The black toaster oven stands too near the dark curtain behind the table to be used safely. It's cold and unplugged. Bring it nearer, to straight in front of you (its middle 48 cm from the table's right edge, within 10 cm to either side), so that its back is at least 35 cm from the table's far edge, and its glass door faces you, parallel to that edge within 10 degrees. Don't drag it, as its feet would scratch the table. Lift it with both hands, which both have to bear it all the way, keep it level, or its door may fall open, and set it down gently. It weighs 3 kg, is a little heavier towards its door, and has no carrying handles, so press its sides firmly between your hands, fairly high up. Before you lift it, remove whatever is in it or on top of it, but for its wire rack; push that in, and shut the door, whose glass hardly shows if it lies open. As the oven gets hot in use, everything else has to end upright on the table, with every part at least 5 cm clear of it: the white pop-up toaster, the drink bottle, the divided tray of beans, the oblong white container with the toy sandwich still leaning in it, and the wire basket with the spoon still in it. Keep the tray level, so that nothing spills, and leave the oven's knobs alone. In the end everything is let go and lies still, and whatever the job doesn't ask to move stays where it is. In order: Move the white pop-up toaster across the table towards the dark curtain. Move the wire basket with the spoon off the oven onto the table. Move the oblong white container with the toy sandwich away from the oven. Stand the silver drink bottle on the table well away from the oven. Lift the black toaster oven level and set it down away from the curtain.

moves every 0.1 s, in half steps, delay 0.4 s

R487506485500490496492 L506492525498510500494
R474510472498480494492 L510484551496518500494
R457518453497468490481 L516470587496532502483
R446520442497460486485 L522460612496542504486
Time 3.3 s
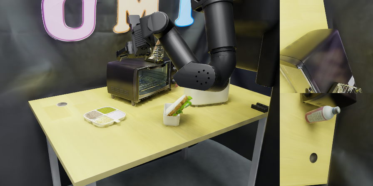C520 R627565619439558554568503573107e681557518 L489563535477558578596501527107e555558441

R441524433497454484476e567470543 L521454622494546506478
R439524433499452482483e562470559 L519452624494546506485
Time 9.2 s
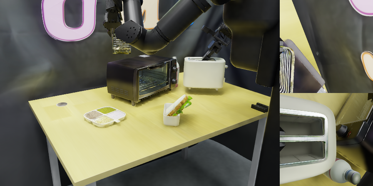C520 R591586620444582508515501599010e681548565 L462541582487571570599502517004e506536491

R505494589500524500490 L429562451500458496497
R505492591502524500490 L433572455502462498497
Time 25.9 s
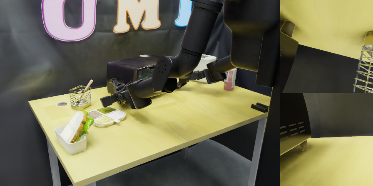C520 R542617638414524546513596475102e636551564 L463617583456524586468406510106e533558479

R487498491 L511498511e492498497
R489496491 L511498509e492498497
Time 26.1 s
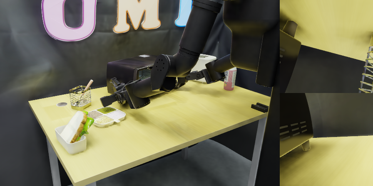C520 R541617638414524545514596475102e634550565 L463618584458525588467406510106e532557481

R487496491 L511496509
R487496491 L511496509
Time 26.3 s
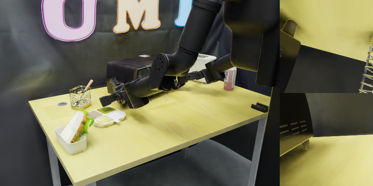C520 R541617638414525545514596474103e634550566 L463617585459525588466406511107e531557481

R487496491 L511498509
R487496491 L513498509
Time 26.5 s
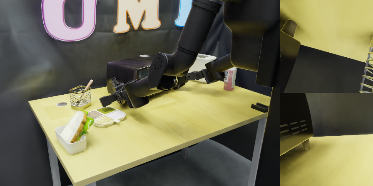C520 R541618638414525545514596474103e634549566 L463618585459525588466407511107e530556481

R487496491 L511498509
R487494491 L511498509
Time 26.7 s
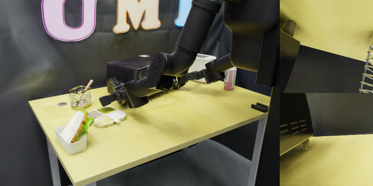C520 R541618638414525545514596474103e634549566 L462617585459525588466406511107e530556481

R487494491 L511498509
R487494491 L511498509
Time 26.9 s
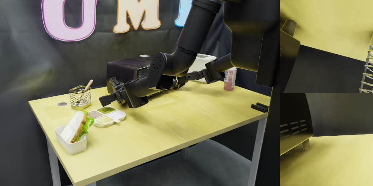C520 R541618638414525545514596474103e634549566 L462617585459525588466406511107e530556481

R487494491 L511498509
R487494491 L511498509
R486486493502496504500 L511492509504504502500
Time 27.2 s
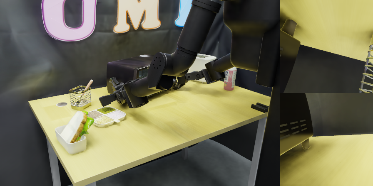C520 R541618638414525545514595474103e634549566 L462617585459525588466406511107e530556481

R486476495503496508500 L509486509508504503500
R486472497503496510500 L509484509508504503500
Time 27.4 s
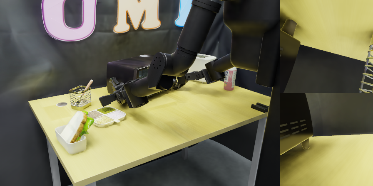C520 R541618638414525545514595474103e634549566 L462617585459525588466406511107e530556481

R488470497503496510500 L507484509508502505500
R486464501503496510500 L505480508510502505500
R486456503505496512500 L501478508510502505500
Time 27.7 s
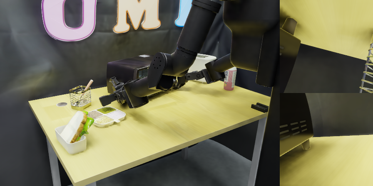C520 R541617638414524545513596475103e634549566 L463616585459523588467406510107e530556481

R483452507505496514500 L501476508510502505500
R483452509505496514500 L499474508510502505500
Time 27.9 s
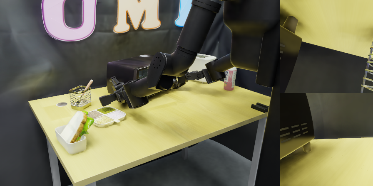C520 R541616638413522544512596475103e634549566 L463616585459521589468405508107e530556481

R483452511505496514500 L499474508510502505500e484494495
R483450511505498514500 L499474508510502505500e484494495
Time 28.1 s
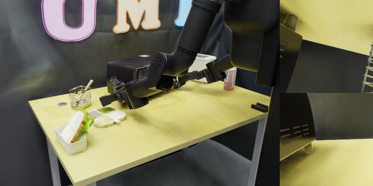C520 R541615638412521543512596476104e635550566 L463615585459518589470405506107e530556480

R478458502505498510500e507496511 L513480515506504504500
R474464494505496508500e505496508 L523484520504504504500
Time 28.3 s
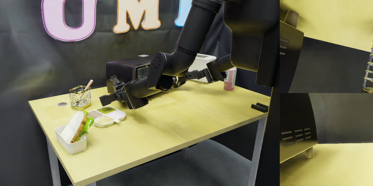C520 R541613638411518542509597477104e636550566 L463613585459516590472404504107e529556480

R469474480508490503500 L532486522502504504500
R466474477506492506500 L542486527502506502500
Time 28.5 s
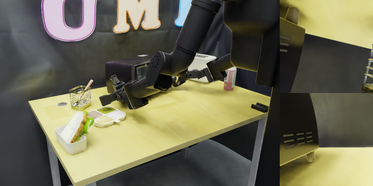C520 R541611638410515541507597478105e636549567 L463612585459513590473404501107e528556480

R468468478507492511500 L544480527506508504500
R468462474507490513500 L544472525509510509500
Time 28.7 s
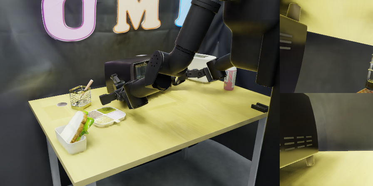C520 R540609639410514542506598480105e637549568 L463611586459512591475403501107e528556479

R466458471509490513500 L542466525511512511500
R466452471509490515500 L538462525511512511500
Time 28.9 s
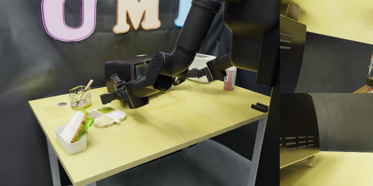C520 R541609639410514542506598481105e637549568 L464611586458512590476403502107e529556479

R464450467509488517514 L538458523511512513500e493498485
R466448465511486517500 L541458519511512513500e493498483
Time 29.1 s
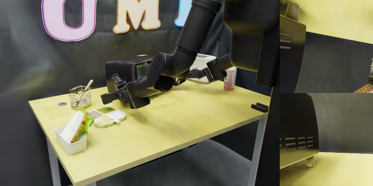C520 R541609639410512542505598482106e638549568 L465611585458511590477403501107e530557478

R475452456509484517500 L547464512509514511500
R482454447509482515500 L552470506509514509500
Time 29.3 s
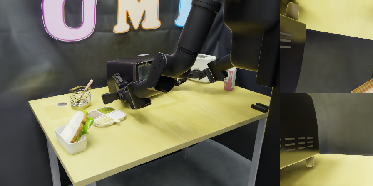C520 R542609638410510542504599484106e639550568 L466609585458508590480402499107e530557477

R489458439507482513500e547514491 L556476500509516509500
R493460437505482512500e551512492 L558478498508516507500
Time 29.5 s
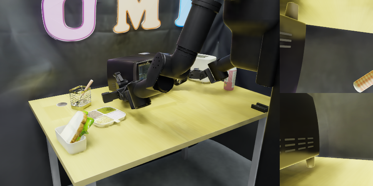C520 R543607638409506542501599487107e640550568 L466607585458504591484401497107e530557475

R501462428505484512500 L563480493506516504500
R508464422505490512500 L567482487506518504500
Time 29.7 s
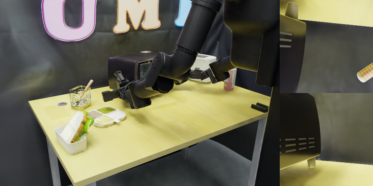C520 R545605636408503539498599489107e643551567 L468604583460501591487401495107e530557473

R514468419503496510500 L571488483506518502500
R518470417501498508500 L576490482504518502500
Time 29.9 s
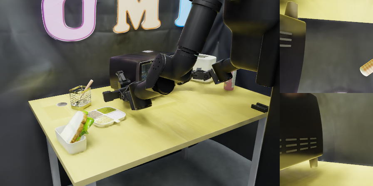C520 R547605633407501537497599490107e648553566 L470604581462499592489401494107e530557470

R520470417501498510500 L578488482504518502500
R520472415501498510500 L576488480504518500500
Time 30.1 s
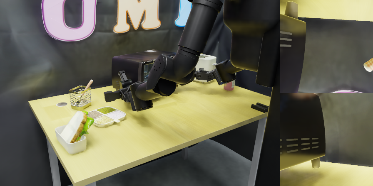C520 R551604628406500535496600492107e655554564 L473603579464497593490401493107e531558466

R520470415501500510500 L576488480504518500500
R522470417501500508500 L578488480504518500500
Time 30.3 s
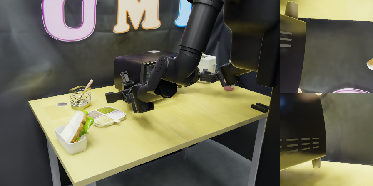C520 R557604621407499537496600492107e664557557 L478603574467497594491401493107e532558460

R524470418501500508500 L580488480504518500500
R524470418501500508500 L578488478504518500500
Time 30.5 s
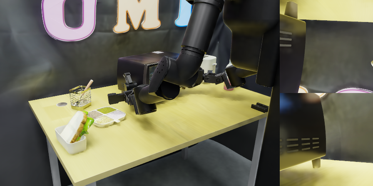C520 R561604617408499539496600492107e669558552 L481603572469497595491401494107e533557457

R522472417501498510500 L578488478504518500500
R522472419503498510500e533492434 L578488478504518500500
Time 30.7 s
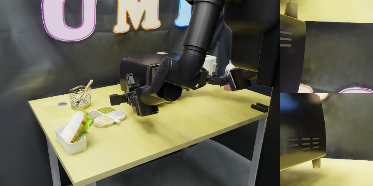C520 R568604610409499542496600492107e677558545 L486603567472497596491401494107e535557451

R524472420503500508500e531490430 L578488476504518498500
R526472422501502508500 L578490476504518498500e523492466
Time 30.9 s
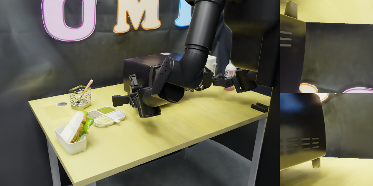C520 R572604605410499544496600492107e681557541 L489603564474497597491401494107e535556448

R524474426501502508500 L578492478504518498500e522494470
R521476429501500508500 L576492480504516498500
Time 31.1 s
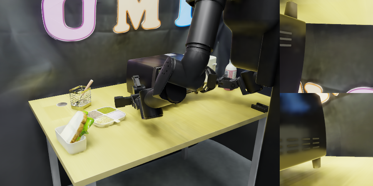C520 R577605599411499546495600493107e685556535 L493603561477497597491401495107e536555444

R513480437503498508500 L569496483504514498500
R506484444503498508500 L565498487504514498500
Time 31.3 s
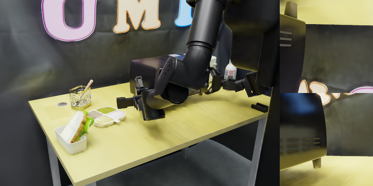C520 R582605593412499548495600493107e689555529 L497603557480497598491400495107e537554441

R500486452503498508500 L559502492504514498500
R497488458501498508500 L557504494504514498500
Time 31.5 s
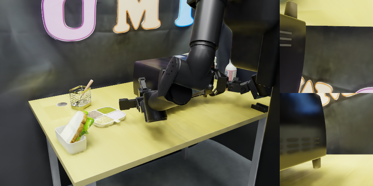C520 R587605588414499551495600493107e692553524 L501604554483497598491400496107e539553438

R490494467501496508500 L548510498504512496500
R484496473501496508500e485506483 L542514501502510496500
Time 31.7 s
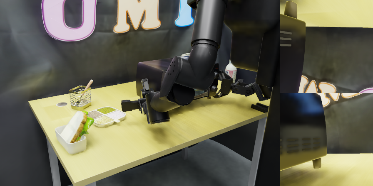C520 R591606583415499552495600493107e694551521 L505605551485497599491400496107e540553436

R479494480503496508500e481508489 L533510509504508496500
R479490490503496508500 L531506512504508498500
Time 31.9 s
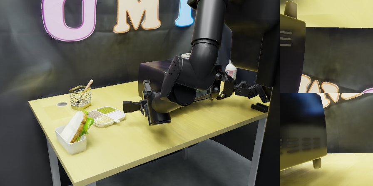C520 R594607580415499553494600493107e695550518 L507606549487496599492400495107e541552435

R478492494501496508500 L523506510502508496500
R480492495502498506500 L514504507502506496500
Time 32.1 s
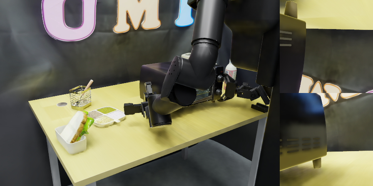C520 R595609578415499553494600493107e695550517 L508608548487497599492400496107e541552435

R484496497498500504500 L508506503498504494500
R490502499494500502500 L502510500497502492500
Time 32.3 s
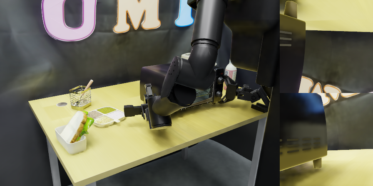C520 R596612577416499553495600493107e694551517 L509610548488497599491400496107e540553436

R494504500488502497500 L498512498491500489500
R498508502487504491500 L494518498483496487500
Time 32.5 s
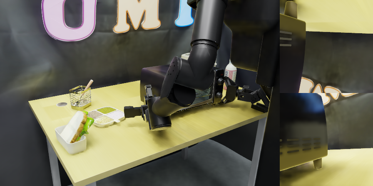C520 R596612577415499553494600493107e693551517 L509611548488497599491400496107e540553437

R502510500485504489500 L494516494483494487500
R506512502485504489500 L493516489485494487500
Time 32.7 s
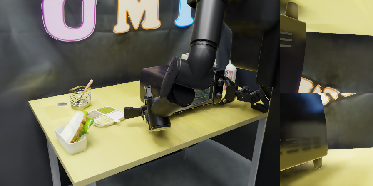C520 R595613577416499554494599492107e693552517 L509612548489498599489401497107e540553437

R504504500492502495500 L493512491490496493500
L494504494
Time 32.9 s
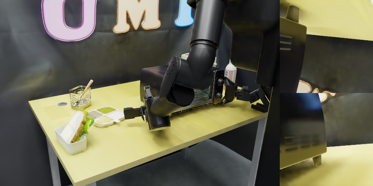C520 R595614578416503555496599488107e693551516 L508613548489503599484401501107e540553437

L496502494e508502499
L494504494e508502501
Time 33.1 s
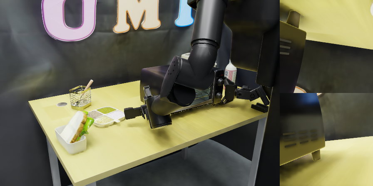C520 R595615578417510555500598482107e694551515 L508615548488509599480402507107e540553436

L494504496
L494506496
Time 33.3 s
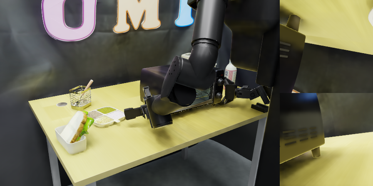C520 R595615578418512555501598480107e695550515 L508615548487512598478403509107e541552435

L498504496
hold
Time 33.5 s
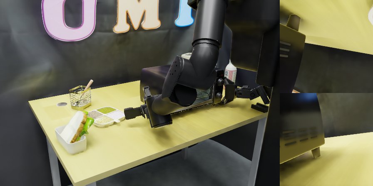C520 R595615578418512555501598480107e695550515 L508615548487512598478403509107e541553435

hold
hold
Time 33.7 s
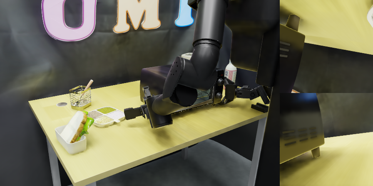C520 R595615578418512556501598480107e695550515 L508615548487512598478403509107e542553435

hold
hold
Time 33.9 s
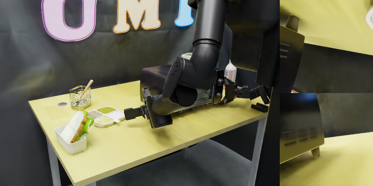C520 R595615578418512556501598480107e695550514 L508616547487512598478403509107e542553435

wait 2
R512502507498508496500 L488502493496492500500
R521504516496516494500 L477502488492484499500
R525502514494520494500 L477496484492480497500
R525498512493520491500 L479494482492480497500
R522474504491518491500 L487472481490484497500
R518452497491514491500 L491450481488488495500
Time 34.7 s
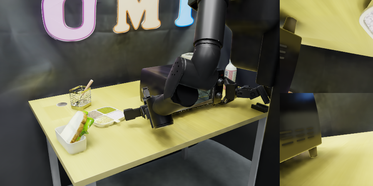C520 R597615579420514559502598479107e695550513 L506616546483515597478403511107e543553434

R515430491489508491500 L496426480488490493500
R515416489487506489500 L498412478486492493500
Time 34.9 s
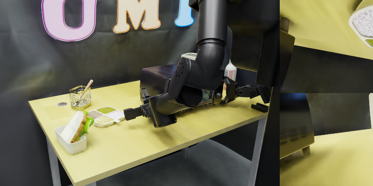C520 R600616581426519565504597476107e695548509 L503616544474519595476404513107e547552431

R523406484487504489500 L502404470486496493500
R530404476485504491500 L505402462484498493500
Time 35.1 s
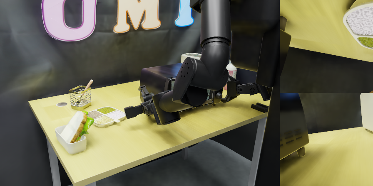C520 R602612582430522567505596474107e696547506 L502613543471523593474405516107e549551429

R530422476486502493500 L507420464486498493500e527460456
R524442480490502493500 L508436471492500495500e526470468
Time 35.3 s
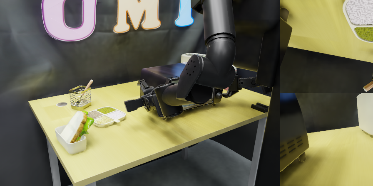C520 R603605581432528568508595469107e699542502 L501606541469529590471406520107e552548424

R515472489496502496500 L505468482
R504492496 L500490494
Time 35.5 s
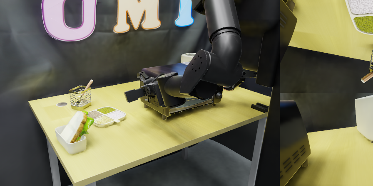C520 R605595579435535567512592464107e704537499 L501596538468535588468409525107e555544419

hold
hold
